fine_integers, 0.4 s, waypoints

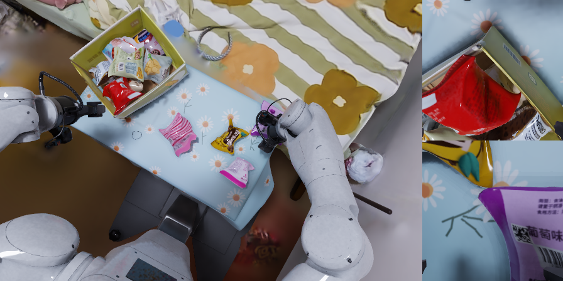R 458 -118 93, -17 12 -98, 98 -7 -17, 69. L 254 391 256, 26 0 -97, -48 87 -13, 78. Camera 314 22 1039, 4 2 -100, 49 -87 0
45819,-11833,9298,-21587,-19987,655,6854,25444,39059,25649,-7357,27906,-983,7819

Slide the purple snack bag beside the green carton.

50289,-20277,8849,-18806,-25192,73,6801,25450,39059,25654,-7354,27896,-992,7880
